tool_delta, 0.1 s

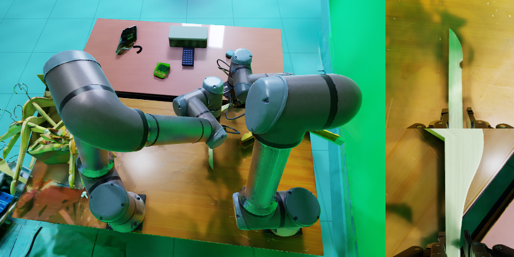R 171 958 646, 0 100 0, -52 0 85, 24. L 57 955 440, -1 96 -28, -100 -1 0, 23. Camera 987, -2 88 47, 100 2 0

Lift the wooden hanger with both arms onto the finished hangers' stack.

R496497456500500502476 L511498457500500502477
